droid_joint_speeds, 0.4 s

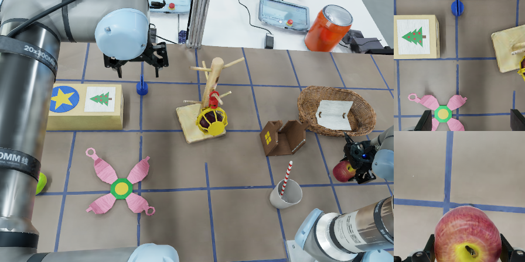R joints 46 -95 139 -134 -89 -138, 343 -514 70, 0 1 -100, 100 7 0, 71. L joints -90 -88 -87 -91 87 -1, 494 232 386, 5 -5 -100, 2 -100 5, 88. Camera 1 199 954, 49 -16 -86, -8 -99 14

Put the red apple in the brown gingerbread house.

[0.00, -0.13, -0.09, 0.21, 0.00, 0.00, 0.65, 0.00, 0.00, 0.00, 0.00, 0.00, 0.00, 0.00]
